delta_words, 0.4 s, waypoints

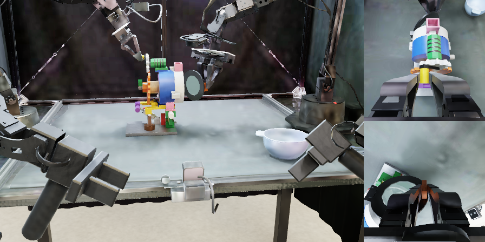R 77 215 1089, -25 94 -23, 69 0 -73, 8. L -130 139 1096, 57 82 6, 10 1 -99, 9. Camera 369, 0 30 95, 100 0 0

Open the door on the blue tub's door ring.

R right 13 down 1 away 27 ccw 17 close 8 L right 0 tipaway 0 close 9
